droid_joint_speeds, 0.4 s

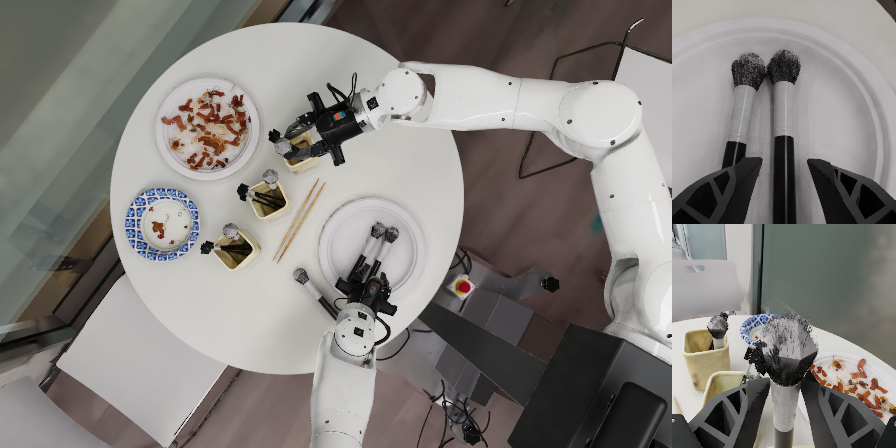R joints -5 -40 -15 -66 76 -4 30, 647 -158 238, 61 70 -38, 77 -63 10, 18. L joints -8 -65 53 -100 -78 1 -9, 349 -30 40, 4 -61 -79, -100 -7 0, 30. Camera 457 -30 1112, 3 -5 -100, -87 -49 0

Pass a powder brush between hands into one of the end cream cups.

[-0.39, -0.18, 0.16, 0.33, -0.13, -0.23, 0.03, 1.00, 0.12, -0.08, -0.01, 0.12, 0.01, -0.03, 0.03, 0.60]
